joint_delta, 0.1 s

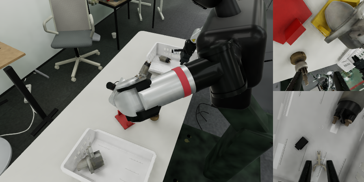R joints -3 -75 32 -86 101 -25 70, 215 -467 59, 24 9 -97, 37 -93 0, 25. L joints -73 57 -89 -83 125 39 53, 308 105 137, -16 -58 -80, 43 -77 48, 56. Camera 41 691 913, 31 -61 -73, -89 -45 0

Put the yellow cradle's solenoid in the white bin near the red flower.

R500500500500500500500501 L458459482611607531379501
